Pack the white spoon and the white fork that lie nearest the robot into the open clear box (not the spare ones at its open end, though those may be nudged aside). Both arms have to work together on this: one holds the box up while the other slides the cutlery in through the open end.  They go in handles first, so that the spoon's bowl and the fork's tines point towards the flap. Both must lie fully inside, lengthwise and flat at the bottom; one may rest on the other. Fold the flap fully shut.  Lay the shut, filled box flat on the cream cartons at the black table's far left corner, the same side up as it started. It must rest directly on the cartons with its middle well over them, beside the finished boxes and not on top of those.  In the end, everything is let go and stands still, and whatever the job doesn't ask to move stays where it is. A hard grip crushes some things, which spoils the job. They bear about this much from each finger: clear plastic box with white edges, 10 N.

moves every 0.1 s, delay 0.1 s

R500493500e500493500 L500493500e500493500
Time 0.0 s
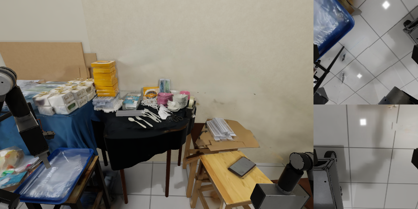C525 R603660332499600499600501499082e614647270 L399600349503600502571499430082e369601316 E500528

R501485499e501485501 L501486500e501486500
R501481499e501481501 L501482500e501482500
R500482500e501482501 L500482500e500482500
R500482500e501482501 L500482500e500482500
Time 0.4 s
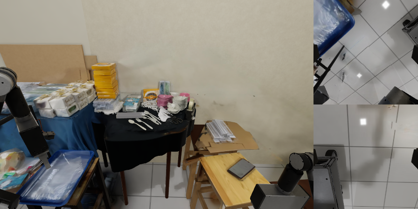C526 R602663332499600499600501500082e613650270 L397603347503600501572499431082e367605314 E500528

R500481500e501481501 L501482501e501482500
R500481500e501481500 L501481501e501482500
R501482500e501482500 L500481500e500482500
R501482499e501482500 L500482500e500482500
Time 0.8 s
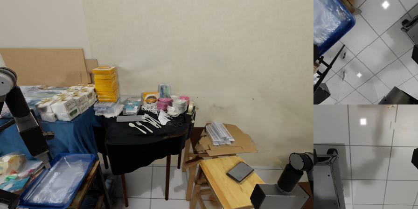C526 R606663333499600499600501501082e618650270 L402603345503600501573499431082e372605312 E500528

R500482500e500480498 L500483500e501483498
R500481499e500478498 L501482500e501481498
R500481499e500480499 L501482500e501481500
R500482500e500482500 L500482500e500482500
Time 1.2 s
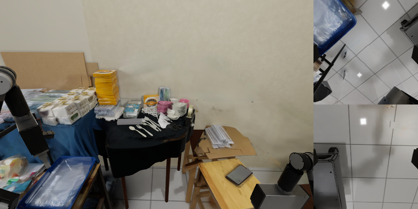C526 R607665332499600499600501499082e618652270 L402604348503600502572499430082e373607316 E500528

R500482500e501482501 L500482500e500482500
R501482500e500480498 L500482501e501482499
R501481500e500478497 L500481500e501481499
R500481499e501480499 L501482500e501482499
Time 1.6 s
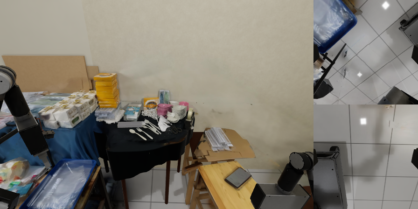C526 R606662332499600499600501499082e617649270 L401601349503600502571499430082e372604316 E500528

R500481499e501481500 L501482500e501482500
R501482500e501482501 L500482500e500482500
R501482500e501482501 L500482500e500482500
R500482500e501482500 L500482500e501482500
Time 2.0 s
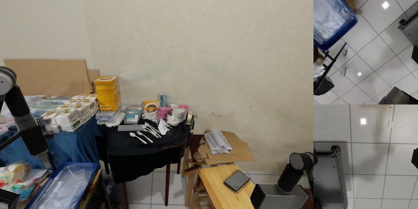C525 R605661333499600499600501499082e616649270 L400601348502600502572499430082e370603315 E500528

R500482500e500482500 L501482500e501482500
R500481499e500482501 L501482500e500482500
R500481499e501482501 L500482500e500482500
R501482500e501482500 L500482500e500482500
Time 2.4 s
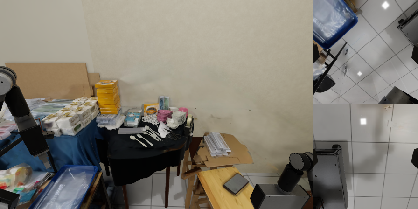C526 R606660332499600499600501500082e617647270 L400599346502600502572499431082e371602313 E500528

R501482500e501481500 L501482500e501482500
R500482500e501482500 L500481500e501482500
R500481500e501482501 L500482501e500482500
R501482500e500480498 L501483501e501483498
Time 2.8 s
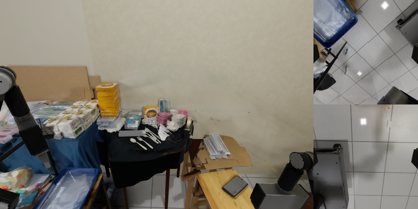C526 R606662333499600499600501499082e616650271 L401602348503600502572499430082e371604315 E500528

R501481499e500478497 L501481500e501481498
R500483499e500482499 L500484500e500484499
R500491500e501491500 L500491500e500491500
R500497501e500495498 L501497500e501497499
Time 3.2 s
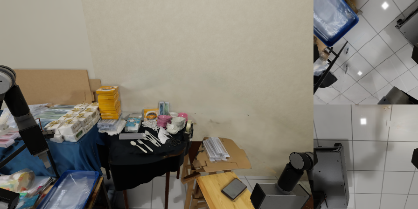C526 R606662332499600499600501499082e617650270 L401601347503600502572499430082e371604314 E500528

Re500496497 Le501499498
Re500496497 Le501499498
Re500496497 Le501499498
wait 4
R496498497500499500495 L511503502500504499495
R492496495500498500495 L523506503501508498495
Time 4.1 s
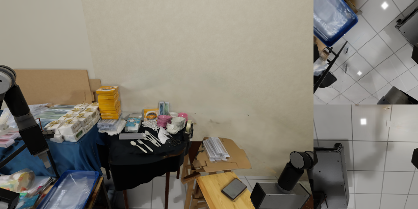C526 R606661332499600499600501500081e617650270 L402602347503600502571499430081e371604314 E500528

R486493493500497500492 L537510504501513497492e498496502
R483491492500496500492 L546512506501516497492e500495503
R482490492500495500492 L546513506501517498492
R481490491500495500492 L549513506501517497492
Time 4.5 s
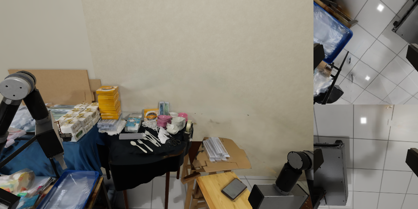C526 R601659328499600499600501504070e614650271 L418606349508600502556497417071e373603315 E500528

R481490491501496500492 L549513505502517496495
R481490491501496500492 L549513505502517496500
R481490492500496500492e498497507 L549513506501517497500
R481490492500496500492e499496508 L550513506501517497500
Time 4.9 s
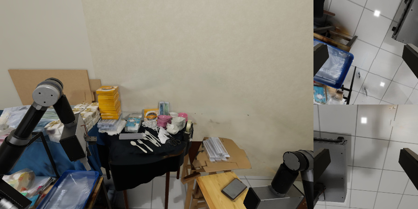C526 R592655324499600499599501511058e611650273 L439611353514599502532498405065e382604317 E500528

R483490491500495499492 L550512505501517496500
R482490491500495500492 L549513505501517496500
R481491492501496500492 L549513506501517497500
R481491492501496500493 L549512506501517497500
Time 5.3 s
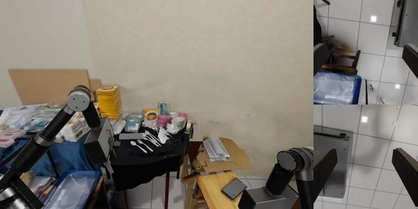C526 R585651321500600499599501517046e608648276 L460618355520598499507498400065e392605319 E500528

R485492493500496500500 L540510504501514497500
R488493495500497500500e500496507 L531508502501510498500
R494496497e504497505 L516503501501505499500
L504500500
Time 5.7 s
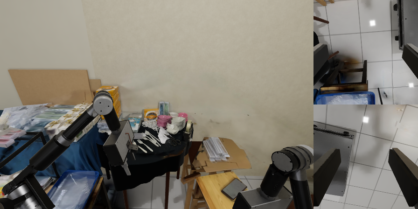C526 R578648318499600499597501522041e605648279 L477622357524597497488499401065e400604320 E500528

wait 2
B505499503
B510498505
B514497507
B518495508
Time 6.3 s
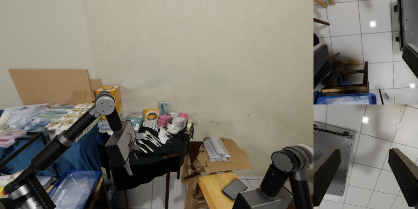C526 R578647318499600499597501523041e606648280 L477622358524597497488500401065e401603321 E500528

B519495509
B519494510
B519494510
B519494510
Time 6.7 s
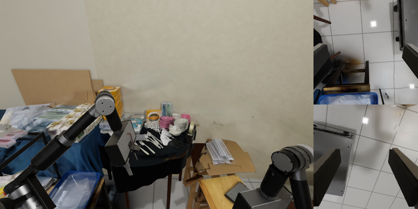C526 R579648318499600499597501523041e606648279 L477622357524597497488500401065e401604320 E500528

B519494509
B519494509
B519495510
B519495510
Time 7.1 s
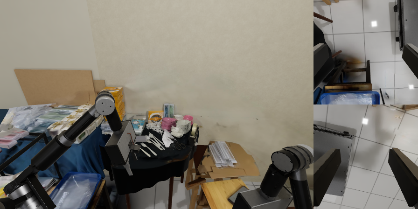C526 R578646318499600499598501522041e605646279 L477621358524597497488500401065e400602321 E500528

B519495510
B519494509
B519494509
B519494509
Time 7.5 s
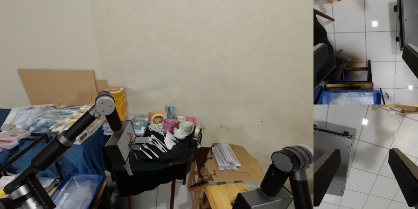C526 R575651318499600499597501523041e603651279 L474625357524597497488500401065e398607320 E500528

B519494510
B519494510
B519494510
B519494510
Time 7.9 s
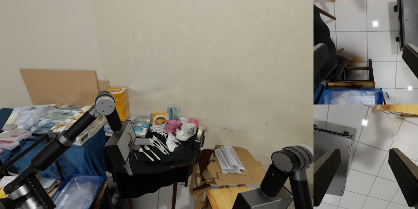C526 R577649317499600499598501522041e604649278 L476623357524597497487500401065e399605321 E500528

B519494510
B519495509
B519495509
B519495509
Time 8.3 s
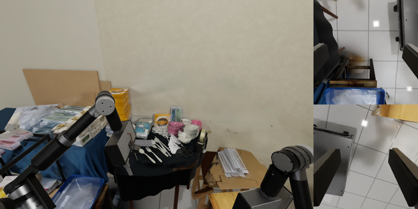C526 R579647320499600499597501523041e606647281 L477621359524597497488500401065e401603322 E500528

B519494510
B519494510
B519494510
B519494510
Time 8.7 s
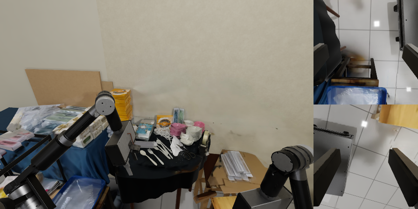C526 R579649318499600499598501522041e606649279 L477624358524597497488500401065e401605321 E500528

B519494509
B519494509
B519494509
B519494510
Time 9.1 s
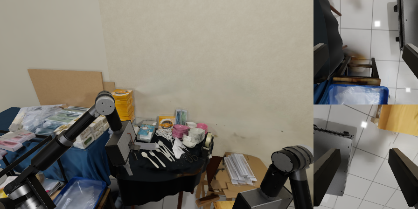C525 R580644322499600499598501522041e608644283 L479619362524597497487500401065e403600325 E500528

B519494510
B519494510
B519495510
B519495509
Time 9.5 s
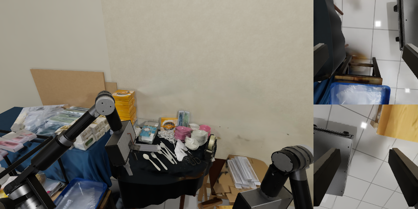C526 R582645321499600499598501522041e610645283 L481620361524597497488500401065e405601325 E500528

B519495509
B519494510
B519494510
B519494510
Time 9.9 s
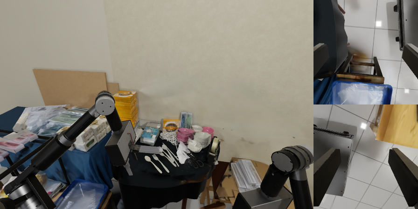C526 R577648317499600499597501522041e605648278 L476622356524597497488500401065e400604320 E500528

B519494509
B519494509
B519494509
B519494510
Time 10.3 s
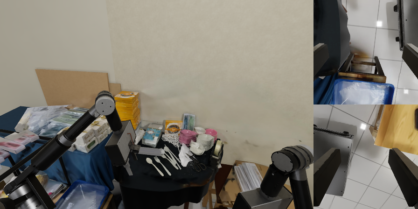C526 R578648314499600499597501522041e605648275 L477622354524597497488500401065e400604317 E500528

B519494510
B519494510
B519494510
B519494509
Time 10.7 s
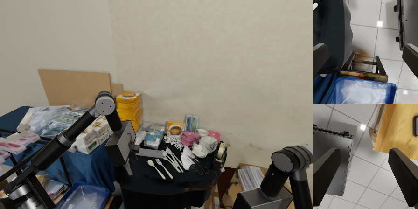C526 R579647318499600499598501522041e606647279 L477622358524597497487500401065e401603322 E500528

B519494509
B519494510
B519494510
B519494510
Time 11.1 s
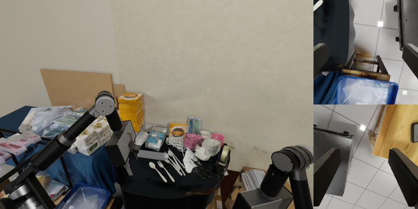C526 R579649320499600499598501522041e606649281 L478623359524597497488500401065e401605323 E500528

B519494510
B519494509
B519494509
B519494510
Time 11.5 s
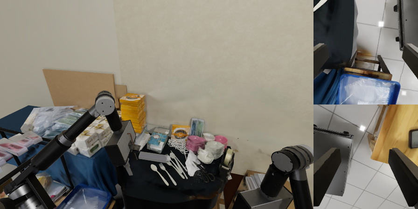C526 R577647318499600499598501522041e604647279 L475621358524597497487500401065e399603322 E500528

B519495510
B519495510
B519495510
B519494509
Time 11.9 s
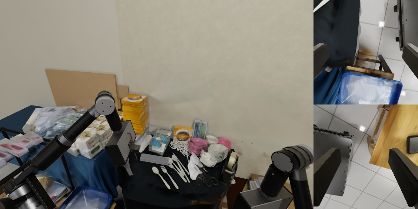C526 R578643318499600499597501523041e605643279 L476617357524597497488500401065e400599320 E500528

B519495509
B519495509
B519495510
B519495510
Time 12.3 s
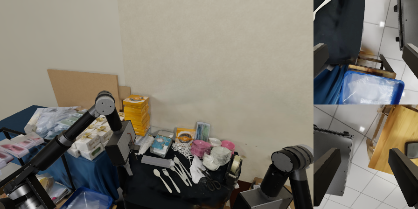C526 R578649321499600499597501523041e605649283 L476623360524597497488500401065e400605323 E500528

B519495510
B519495510
B519495509
B519495509
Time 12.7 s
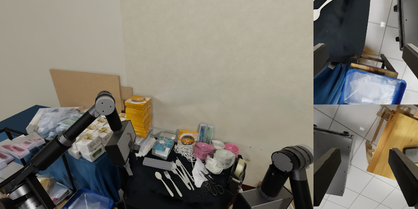C525 R579646320499600499597501522041e607646281 L478620359524597497488500401065e401602322 E500528

B519495510
B519495510
B519496510
B520496510
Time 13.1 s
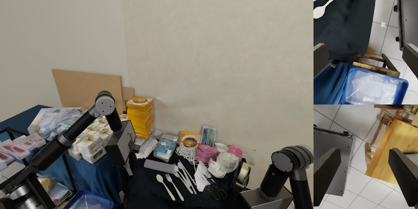C526 R576646319499600499597501523041e604646280 L475621358524597497488500401065e398602321 E500528

B520496509
B520496509
B520496510
B519496510
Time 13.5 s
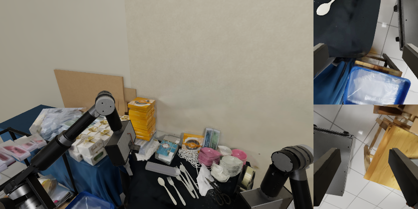C526 R580648319499600499598501522041e608648280 L479622359524597497487500401065e403603322 E500528

B519496510
B519496510
B519496509
B520496509
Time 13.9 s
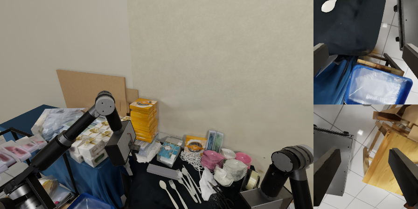C526 R576648321499600499597501523041e604648283 L475623360524597497489500401065e399604323 E500528

B520496510
B520496510
B519496510
B519496510
